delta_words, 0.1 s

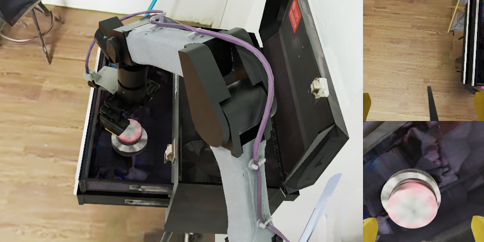R -22 688 483, -2 100 5, 52 -3 86, 82. L -312 402 372, -5 88 46, 100 1 8, 93. Camera 700, 11 82 57, 99 -14 0

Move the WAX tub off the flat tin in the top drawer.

R right 3 down 8 near 10 tipnear 2 ccw 1 tipright 1 open 1
